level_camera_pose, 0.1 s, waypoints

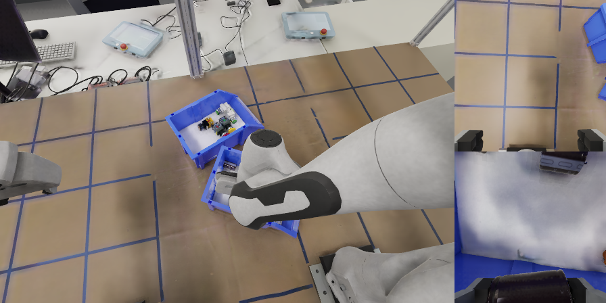R 63 679 140, -8 96 -28, 98 3 -18, 54. L -393 412 94, 2 100 1, 97 -2 24, 78. Camera 799, 0 91 41, 100 0 0
R516670285492596472598503482054 L402603274502600501597498524078

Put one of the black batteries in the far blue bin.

R516659289491596472598503481013
